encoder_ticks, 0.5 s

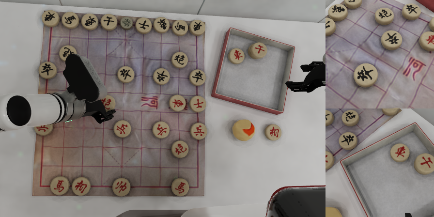R joints 37 63 -133 -93 -101 -53 173, 370 -233 113, 25 26 -93, 71 -70 0, 57. L joints -24 -60 -34 -85 62 -31 65, 304 260 57, 21 -38 -90, -87 -49 0, 45. Camera 153 209 870, 17 -11 -98, -1 -99 11
2467,2764,540,988,902,1450,4011,57,1778,1364,1665,1085,2756,1691,2788,45

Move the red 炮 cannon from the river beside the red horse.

2467,2764,540,988,902,1450,4011,58,1956,1430,1569,1066,2677,1631,2970,39
